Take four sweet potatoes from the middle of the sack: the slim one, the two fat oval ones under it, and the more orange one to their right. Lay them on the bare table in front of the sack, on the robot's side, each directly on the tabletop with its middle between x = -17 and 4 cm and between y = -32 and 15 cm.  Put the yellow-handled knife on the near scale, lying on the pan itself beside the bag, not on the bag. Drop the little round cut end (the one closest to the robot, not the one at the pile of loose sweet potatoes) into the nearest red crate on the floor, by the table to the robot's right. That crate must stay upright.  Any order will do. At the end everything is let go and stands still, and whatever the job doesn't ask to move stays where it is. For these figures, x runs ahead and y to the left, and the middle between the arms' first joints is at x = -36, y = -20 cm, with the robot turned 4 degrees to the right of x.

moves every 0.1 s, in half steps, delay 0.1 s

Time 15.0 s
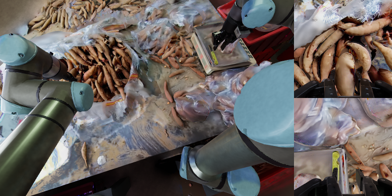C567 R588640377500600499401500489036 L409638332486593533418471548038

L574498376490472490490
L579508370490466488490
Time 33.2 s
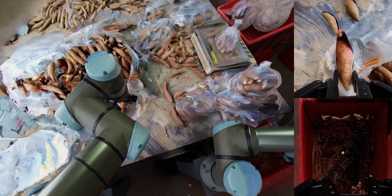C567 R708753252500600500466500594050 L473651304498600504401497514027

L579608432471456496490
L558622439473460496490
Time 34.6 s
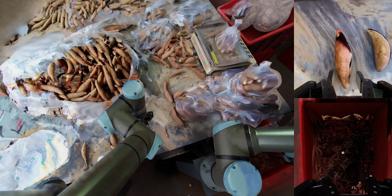C567 R708753252500600500466500594050 L486686291502599484401500486044

hold
hold
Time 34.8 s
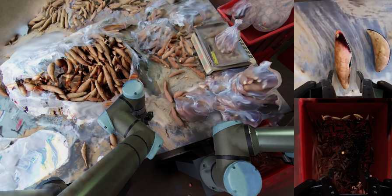C567 R708753252500600500466500594050 L486686291502599484401500486044

L500486500
L500472500501498502500
L496436501504494502500
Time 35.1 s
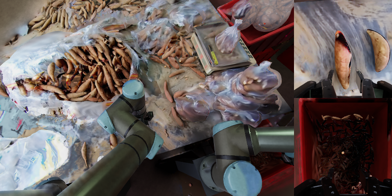C567 R708753252500600500466500594050 L486684291502599484401499486044

L490410500507492502500
L463386499511486501526
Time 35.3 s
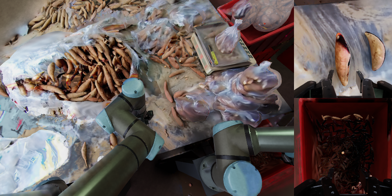C567 R708753252500600500466500594050 L485677291501599486401499483044

L441384497513484503526
L415386498515480503526
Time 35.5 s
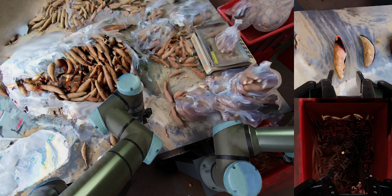C567 R708753252500600500466500594050 L482669291501599489402499480051

L407392494514482504513
L408400495513484503500
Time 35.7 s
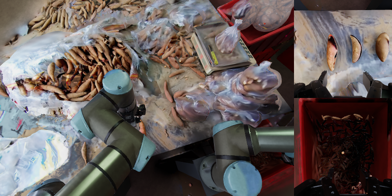C567 R708753252500600500466500594050 L472656291501600495404499472070

L417410493510486502500
L441436497506492501500
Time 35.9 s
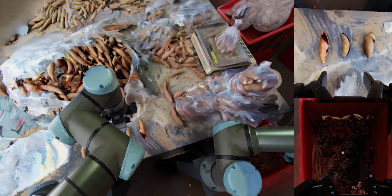C567 R708753252500600500466500594050 L466650290500600497405499469070

L459456497504494499500
L482482500
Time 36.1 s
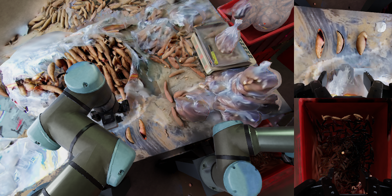C567 R708753252500600500466500594050 L460644290500600499406499467070

L492490499
L500498500
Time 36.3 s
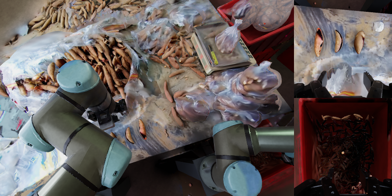C567 R708753252500600500466500594050 L459643290500600500406500466070

hold
hold
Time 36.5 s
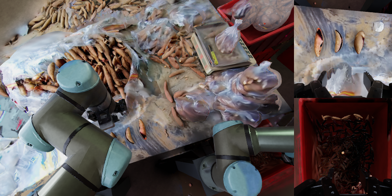C567 R708753252500600500466500594050 L459643290500600500406500466070

hold
hold
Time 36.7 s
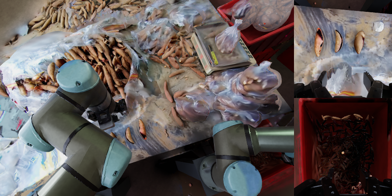C567 R708753252500600500466500594050 L459642290500600500406500466070

hold
hold
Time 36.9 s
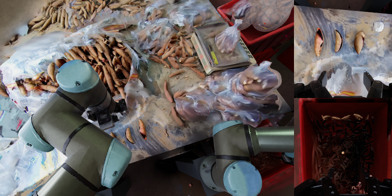C567 R708753252500600500466500594050 L459642290500600500406500466070

hold
hold
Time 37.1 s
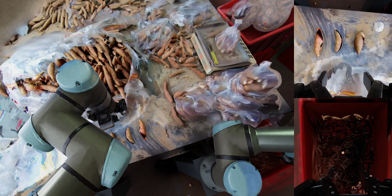C567 R708753252500600500466500594050 L459642290500600500406500466070

hold
hold
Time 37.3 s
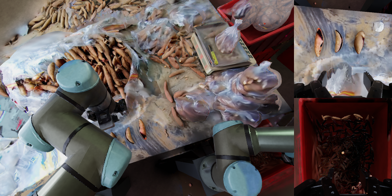C567 R708753252500600500466500594050 L459642290500600500406500466070

hold
hold
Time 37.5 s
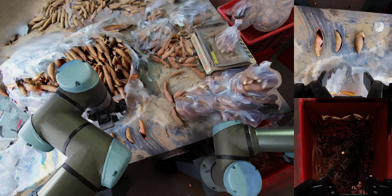C567 R708753252500600500466500594050 L459642290500600500406500466070

done
